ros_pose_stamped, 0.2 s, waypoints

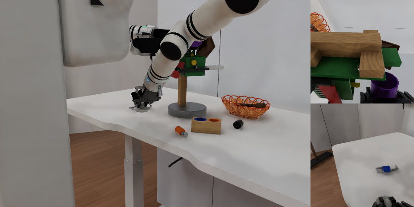R 232 43 67, 33 72 -61, 91 -41 0, 17. L 365 -56 268, 36 -93 -7, 6 -5 100, 51. Camera -362 -607 282, 69 68 -24, 70 -71 0
right_pose: {position: {x: 0.2321, y: 0.0425, z: 0.0670}, orientation: {x: -0.754, y: -0.487, z: -0.370, w: 0.239}}
right_gripper: {position: 0.0167}
left_pose: {position: {x: 0.3653, y: -0.0556, z: 0.2679}, orientation: {x: 0.716, y: 0.146, z: 0.111, w: 0.674}}
left_gripper: {position: 0.0510}

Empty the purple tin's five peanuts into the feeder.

right_pose: {position: {x: 0.2320, y: 0.0426, z: 0.0670}, orientation: {x: -0.755, y: -0.487, z: -0.370, w: 0.239}}
right_gripper: {position: 0.0000}
left_pose: {position: {x: 0.3652, y: -0.0543, z: 0.2691}, orientation: {x: 0.674, y: 0.191, z: 0.054, w: 0.711}}
left_gripper: {position: 0.0100}
